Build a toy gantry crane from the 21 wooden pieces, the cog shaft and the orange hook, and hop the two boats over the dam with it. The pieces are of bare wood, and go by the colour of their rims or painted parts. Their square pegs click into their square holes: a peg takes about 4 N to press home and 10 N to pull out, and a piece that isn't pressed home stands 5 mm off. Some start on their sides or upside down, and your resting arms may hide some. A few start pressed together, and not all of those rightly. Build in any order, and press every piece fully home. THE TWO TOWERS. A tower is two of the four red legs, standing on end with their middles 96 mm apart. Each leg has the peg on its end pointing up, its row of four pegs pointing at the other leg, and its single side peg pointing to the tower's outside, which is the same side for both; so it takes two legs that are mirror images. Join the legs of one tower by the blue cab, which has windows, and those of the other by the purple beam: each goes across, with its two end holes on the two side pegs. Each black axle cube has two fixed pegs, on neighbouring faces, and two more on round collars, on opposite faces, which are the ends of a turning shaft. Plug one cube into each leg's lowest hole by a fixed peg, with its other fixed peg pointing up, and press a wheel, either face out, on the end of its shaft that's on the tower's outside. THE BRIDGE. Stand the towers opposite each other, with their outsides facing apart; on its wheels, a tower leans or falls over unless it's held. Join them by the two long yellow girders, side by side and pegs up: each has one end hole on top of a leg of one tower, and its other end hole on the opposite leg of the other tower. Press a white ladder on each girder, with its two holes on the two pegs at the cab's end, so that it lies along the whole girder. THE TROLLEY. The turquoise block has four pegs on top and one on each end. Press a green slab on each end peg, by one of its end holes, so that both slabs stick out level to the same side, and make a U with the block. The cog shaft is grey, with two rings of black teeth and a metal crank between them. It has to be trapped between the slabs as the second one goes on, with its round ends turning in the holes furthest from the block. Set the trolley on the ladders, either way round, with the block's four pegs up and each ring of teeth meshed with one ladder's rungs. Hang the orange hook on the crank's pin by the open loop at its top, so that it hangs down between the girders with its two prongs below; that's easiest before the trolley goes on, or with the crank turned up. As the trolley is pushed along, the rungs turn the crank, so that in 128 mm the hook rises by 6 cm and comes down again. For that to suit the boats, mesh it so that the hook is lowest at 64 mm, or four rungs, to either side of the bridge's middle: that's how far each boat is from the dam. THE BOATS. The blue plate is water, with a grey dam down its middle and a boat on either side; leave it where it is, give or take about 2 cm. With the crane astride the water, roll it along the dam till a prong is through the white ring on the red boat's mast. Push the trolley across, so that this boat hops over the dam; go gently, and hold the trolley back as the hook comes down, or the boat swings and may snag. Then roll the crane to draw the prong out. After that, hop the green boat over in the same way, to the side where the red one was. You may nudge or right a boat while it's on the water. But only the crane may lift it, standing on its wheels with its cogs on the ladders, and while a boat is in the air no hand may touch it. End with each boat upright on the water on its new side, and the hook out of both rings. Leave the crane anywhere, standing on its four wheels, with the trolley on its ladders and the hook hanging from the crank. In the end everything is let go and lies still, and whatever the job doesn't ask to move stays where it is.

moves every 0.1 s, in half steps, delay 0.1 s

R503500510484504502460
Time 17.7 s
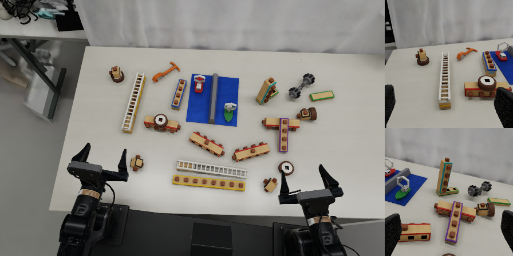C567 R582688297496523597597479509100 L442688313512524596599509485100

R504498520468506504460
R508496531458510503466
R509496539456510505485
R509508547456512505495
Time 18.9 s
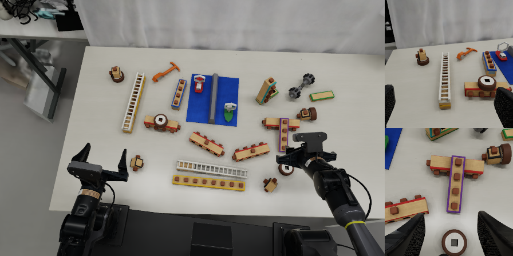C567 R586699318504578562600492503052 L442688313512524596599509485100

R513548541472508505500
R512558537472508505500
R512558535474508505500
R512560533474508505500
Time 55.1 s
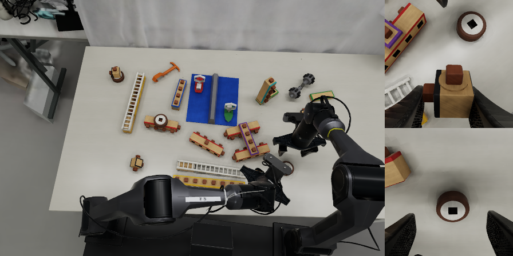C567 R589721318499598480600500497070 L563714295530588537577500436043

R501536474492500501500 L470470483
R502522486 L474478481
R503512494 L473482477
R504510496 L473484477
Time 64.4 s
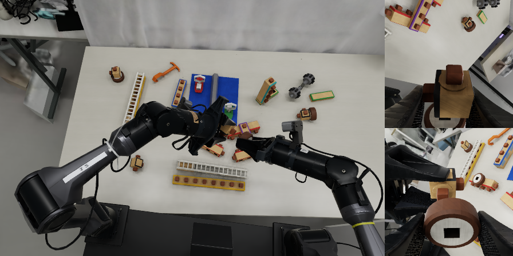C567 R535663310421538547558572538051 L528664317572567517545436562043

R485488510505504507490
R487490510503504506490
R493496507
R497498506
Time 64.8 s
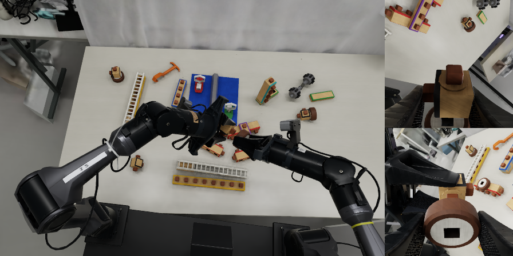C567 R533661310420535549556573539051 L528664317572567517545436562043

R499498506
R499498506
R499498506
R498498504
R498498504
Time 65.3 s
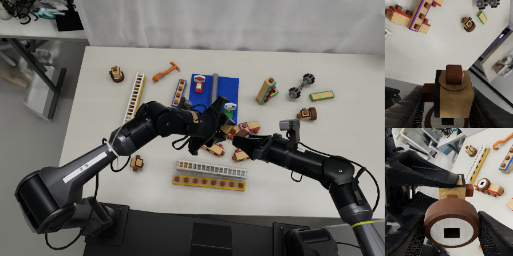C567 R533661311420535549556573539051 L528664317572567517545436562043

hold
hold
hold
hold
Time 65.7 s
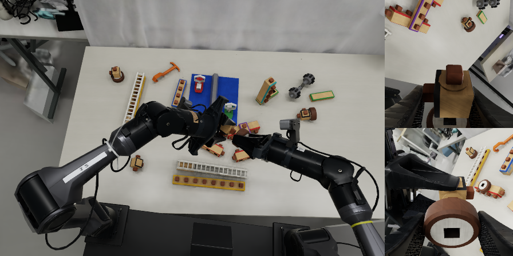C567 R533661311420534550556574539051 L528664317572567517545436562043

hold
R500502500500500502490
R502504502500502502490
R500504504
R496504504
R495504507
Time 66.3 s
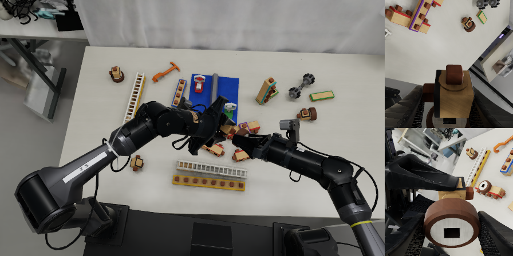C567 R533661312420534550555574538051 L528664317572567517545436562043

R495502507
R496502504
hold
hold
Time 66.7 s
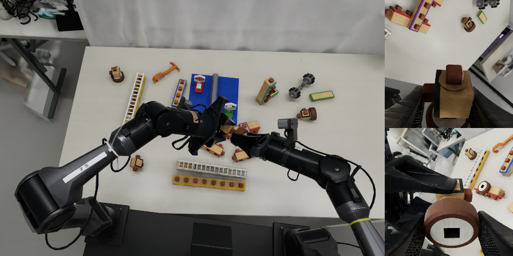C567 R532662313421534551556574538051 L528664317572567517545436562043

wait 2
R498498500
R496496502
R496498502
R496496504
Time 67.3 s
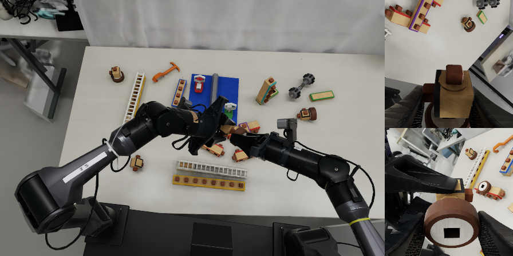C567 R532662313420534550556574538051 L528664317572567517545436562043

R496496504
R497496506
R495494507
R495494507
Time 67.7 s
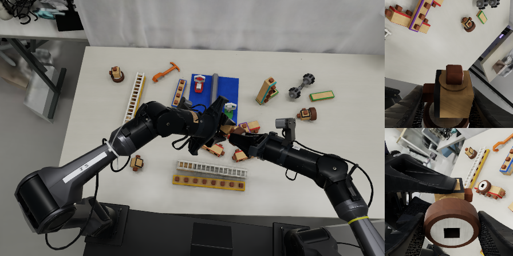C567 R531662313421534550556574537051 L528664317572567517545436562043

R493494509
R491494511
R491496511 L505498493500502498490
R493496507 L509496487
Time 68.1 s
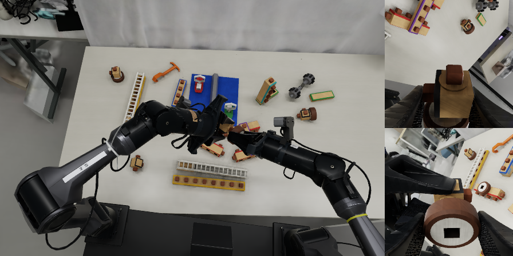C567 R530663314421534551556574537051 L527664319572567518545436562043

R494496505 L512496481498506498490
R494496505 L515494476498506496490
R496496504 L519492472498508496490
R496498504 L519490470498508496490
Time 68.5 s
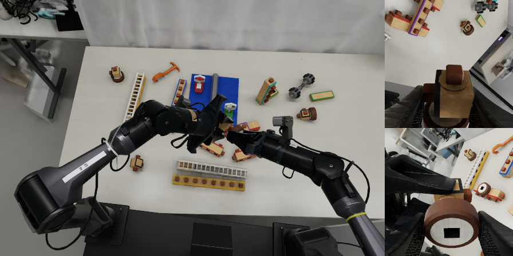C567 R530663315421534551556574538051 L527664319571568519545436562043

R496496504 L519490470497508494490
R496496504 L519490470495508494490
R496496502 L521490469495508494490
R496496502 L520492467495508494490
R496496502 L521492469495508494490
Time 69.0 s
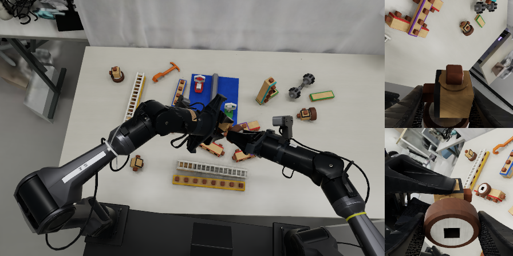C567 R530663315421534551556573538051 L527664319571568519545435561043

R498496502 L521492469495508494490
R498496502 L520492467496508496490
R498494502 L520492467496508496490
R498496504 L520492467495508494490
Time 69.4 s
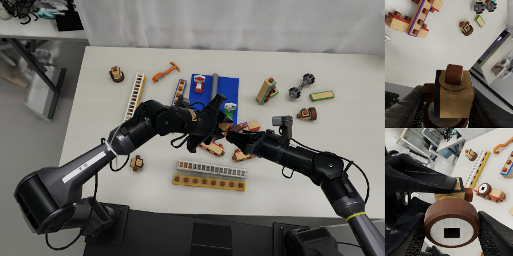C567 R530663315421534551556573538051 L527664319571567519545435561043

R498496502 L519492470496508496490
R498494502 L519494470496508496490
R498494502 L518494468496508496490
R498494502 L518494468496508496490
R506490495 L515496474496506496490
R511488491 L512498481496506498490
R517488488 L509500487496504498490
R520486486 L505502493496502498490
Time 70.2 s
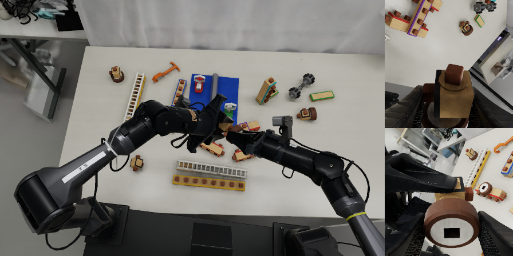C567 R530662314420534550555574538051 L527664319572567519545435561043

R517488488 L504504496
R511490491 L500504498
R505494493 L498506502
R502494496 L496506504
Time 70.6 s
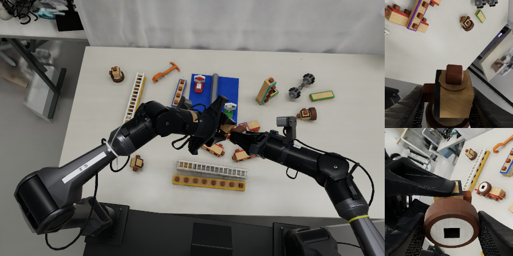C567 R531661314421534550555575537051 L528663317573566517545435562043

R502494496 L496506504
R500496498 L496506504
R498496500 L498506504
R498496502 L496506502
R498496502 L498504502
R498498502 L498504502
R494498505 L500504500
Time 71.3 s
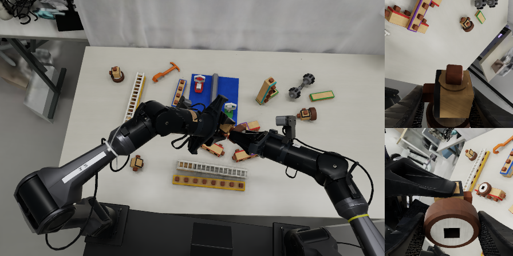C567 R531661314421534550556574537051 L527663318572567517545435562043

R491498509 L500504500
R493498507 L505502493
R494498505 L510500485500504500490
R496498502 L514496480
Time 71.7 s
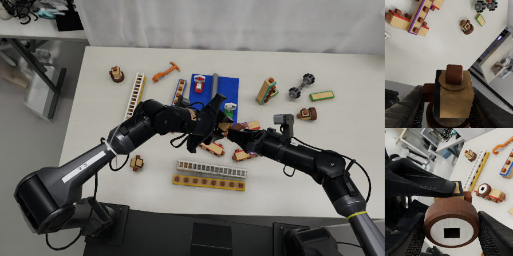C567 R530662315421534551556574537051 L526664319572567518544436562043

L517494476500506498490
R496498500 L521492469498508496490
R496498500 L522490467500510496490
R496498500 L520490467500510496490
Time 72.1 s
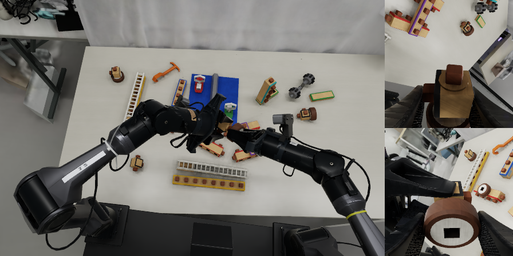C567 R530662316421534551556573538051 L526664319571568519544436563043

R496498500 L520492467500510496490
R496498500 L520492467500510496490
R496496498 L520492467500510496490
R496496498 L520492467498510496490
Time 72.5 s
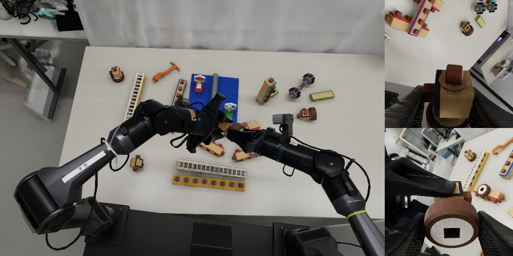C567 R530662316421534551556573538051 L526664319571568519544436562043

R496498498 L520492467498510496490
R496498498 L520492467498510496490
R496498498 L520492467498510496490
R496498498 L520492467498510496490
R496498498 L520492467498510496490
R496498498 L520492467498510496490
R496498498 L520492467498510496490
R496498498 L520492467498510496490
R503494492 L516494478498506498490
R510492485 L509500489498502498490
R511488487 L511498487
R507484489 L511498487
R503488488 L507498491
R499490488 L505498493
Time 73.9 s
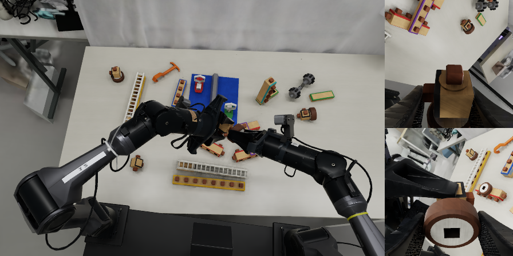C567 R530661315420534550555574537051 L527664318572567518545436562043

R501484492 L506498495
R506480497
R503482494
R499486488
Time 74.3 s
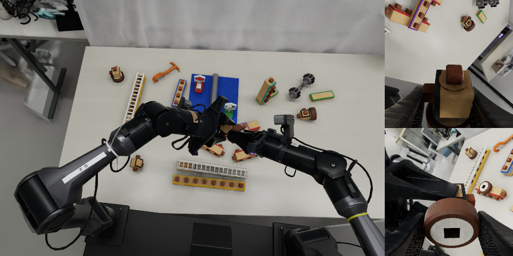C567 R530661314421535550556574537051 L528663317573567517544436563043

R501490492
R506492495
R506496495
R505498493
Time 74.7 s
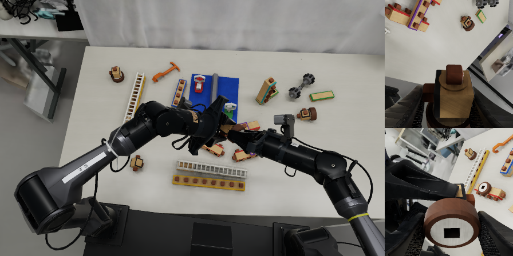C567 R530661314421535550556574537051 L528663317573567517544436563043

R502498496
R498498500
hold
hold
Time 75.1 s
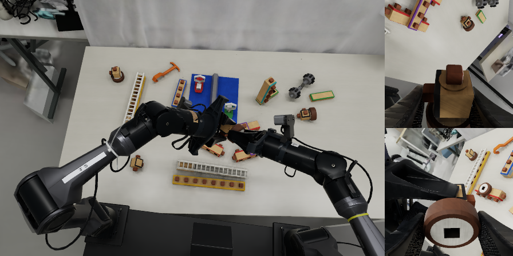C567 R530661315421534550556574538051 L528663317572567517544436563043

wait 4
R498498502
R493500505
R493500507 L503500494
R493502505 L505496489500504500490
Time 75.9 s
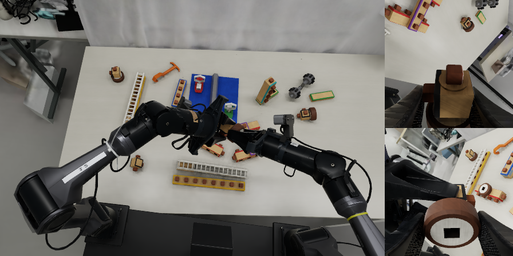C567 R530661315421534551556574538051 L528663318572567518544436563043

R494502503 L508496485
R496502502 L512494481500506498490
R496504502 L513492474500508498490
R496504502 L513492474500508498490
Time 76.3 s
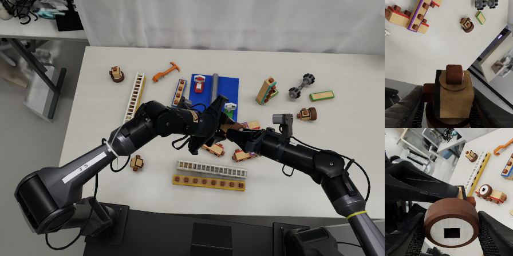C567 R529661316421534551556574538051 L528663317572567518545436562043

R498502502 L511492477500506498490
L511492477500506498490
R498502502 L511492477498506496490
R498502502 L511492477498508496490
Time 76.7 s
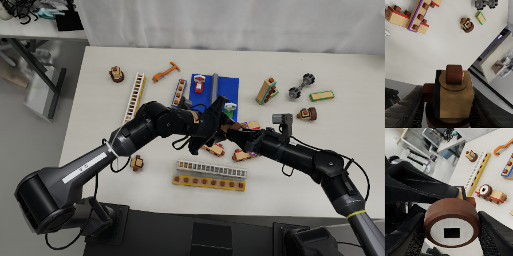C567 R529661316421534551556573538051 L528663318572567518545435562043

L511492477500508496490
L511492477500508498490
L511492477500508498490
L511492477498508496490
L511492477498508496490
L511492477500508498490
L511492477498506498490
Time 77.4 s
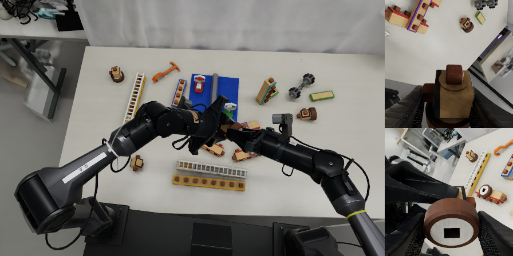C567 R529661316421534551556574538051 L528663318572567518545435562043

L511492477498506496490
L511492477498506496490
R498502500498500500521 L508494483
R498502500498500500521 L505496489500504498490
R498502500498500500516 L503498494500502498490
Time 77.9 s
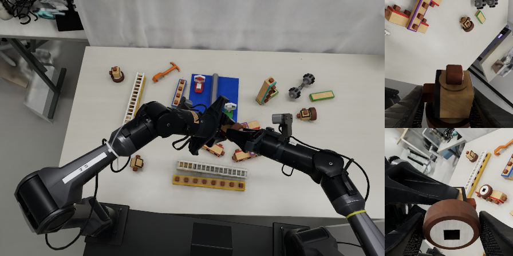C567 R529661316420533551555574538069 L529663315573566515546435561043

L492502515500494502490
L487502526502492502490
L485502528502492502490
L487500526502492502490
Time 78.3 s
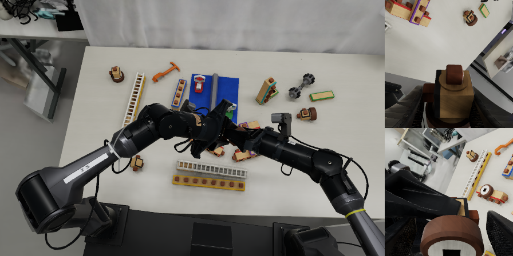C567 R529661316421533551555575537070 L530664315573567515546436562043

L487500524502494502490
L487498524504494500490
L486496522504494500490
L488496521504494500490
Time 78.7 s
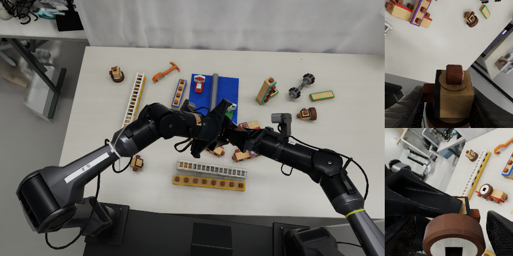C567 R529662316421534551556574537070 L530664315573567515547436561043

L488496521502492500490
L490496517502494500490
L493496511
L497496506
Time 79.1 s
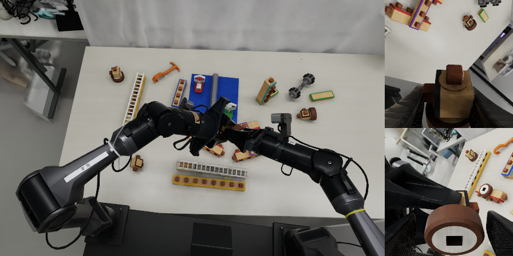C567 R529662316421534551556574537070 L528664317572567516545436563043

L498496504
L498496502
L500496502
L500496500
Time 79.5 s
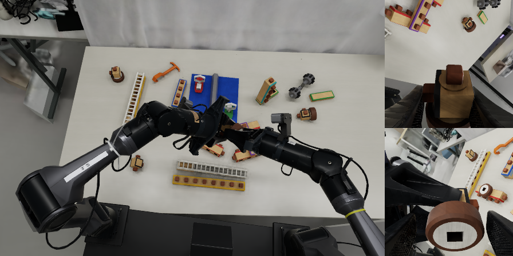C567 R529662316421534551556574537070 L528664318572567517545436563043

L500496500
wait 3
R519492490
R538484480
R555478474502502500500
R565478472500504500500
R574484479498510498492
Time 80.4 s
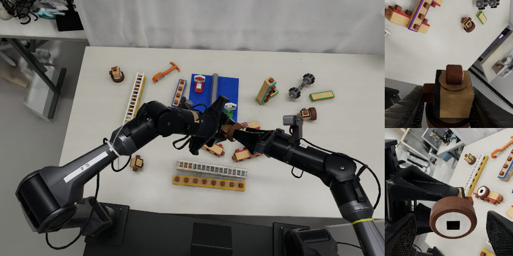C567 R536658314422533553556573538070 L528664318572567517545436562043

R579490487494514497492
R570492494494514497500
R551510504480512500500
R536528512468510504500
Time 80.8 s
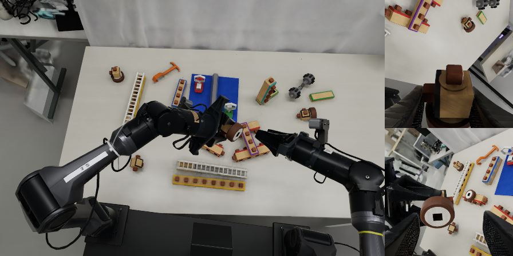C567 R549656312428536559561573530063 L528664318572567517545436562043

R525544521456510505500
R521554526452512505500
R519558526450514504500
R517560526450514504500
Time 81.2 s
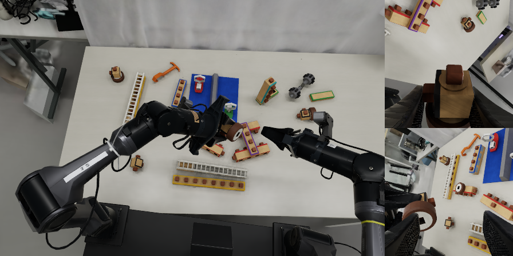C567 R553663316431548553561579507063 L528664318572567517545436562043

R519560526452516503500
R519560528454516501500
R519562526454518499500
R521564526454518499500
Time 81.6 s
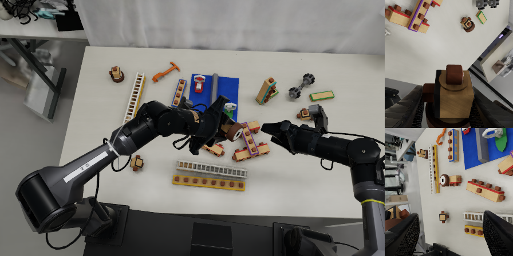C567 R556671319434559546560579484063 L528664318572567517545436562043

R521566524453520497500
R521566524453520497500
R523568522455522495500
R523568522455522493500
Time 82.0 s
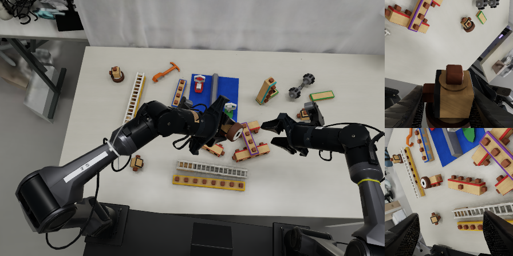C567 R559682323440572534557569455063 L528664318572567517545436562043

R522570520457522491500
R524570517457524491500
R524572517458526489500
R524574517458526489500
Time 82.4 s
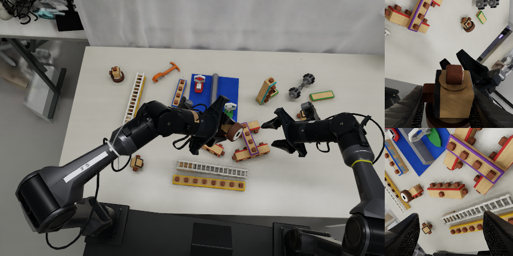C567 R563693326448582523553553434063 L528664318572567517545436562043

R526574515458526487500
R526576513460526484500
R528576513462526482500
R528578513463528480500
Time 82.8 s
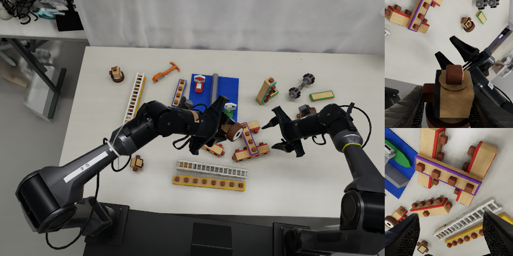C567 R567705328457590511546532417063 L528664318572567517545436562043

R527576511465528480500
R525570509470526481500
R519558506476520485500
R512548503483514488500
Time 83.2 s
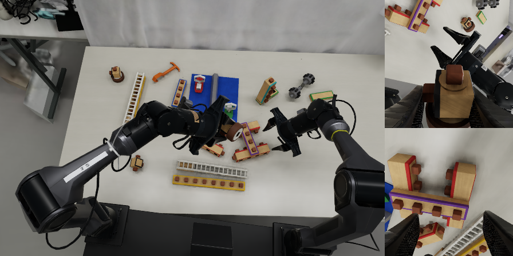C567 R571715330468595500536512407063 L528664318572567517545436562043

R508542501487510489500
R506538501489508491500
R506534501491508493500
R506530499493506495500
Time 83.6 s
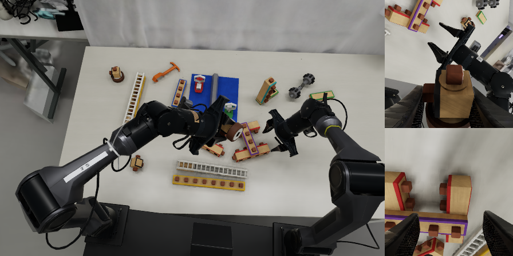C567 R572720330472596496532506405063 L528664318572567517545436562043

R504526500493506495500
R504526498493506495500
R504526498491506495500
R502522498494504497500
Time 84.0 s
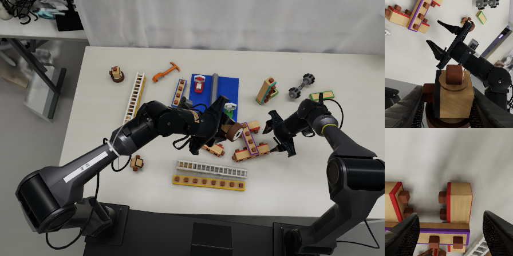C567 R573723331474596495529503404063 L528664318572567517545436562043

R502516498
R502512498
R502510498
R502510498
R502510498
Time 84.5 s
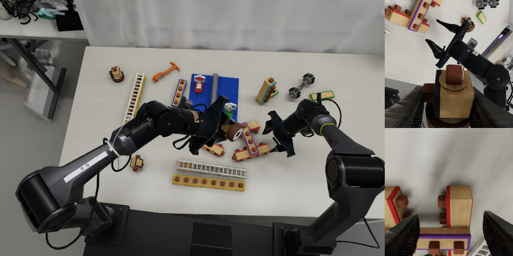C567 R573724331475597495528502404063 L528664318572567517545436562043

R500508498
R500504498
hold
hold
